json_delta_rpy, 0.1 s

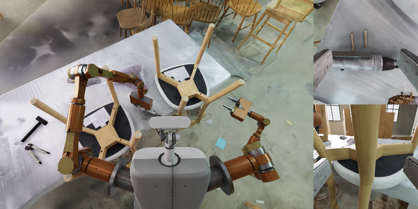R 465 -460 177, 56 83 0, 83 -56 4, 68. L 435 166 135, -12 6 -99, 43 90 1, 59. Camera -92 41 1232, 46 1 -89, -1 -100 -2

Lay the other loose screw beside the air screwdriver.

{"done": true}
